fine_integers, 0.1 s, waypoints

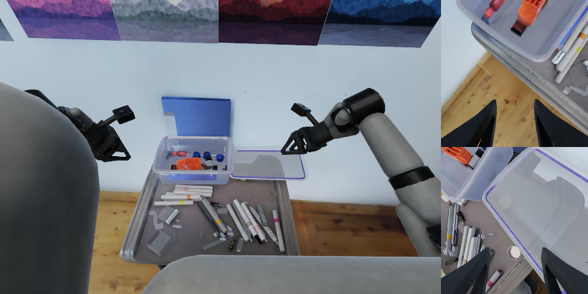R 527 -152 152, 16 60 -79, 56 -71 -42, 49. L 490 334 172, 27 -37 -89, -80 -60 0, 37. Base. Camera 63 60 629, 71 0 -71, 1 -100 1
52668,-15182,15240,-24396,-6889,-4547,4864,48967,33362,17182,25597,-12780,6205,3693,0,0,0

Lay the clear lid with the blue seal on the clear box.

52782,-21693,13476,-24164,-2152,-4211,4965,48979,33390,17170,25664,-12814,6169,3689,0,0,-7
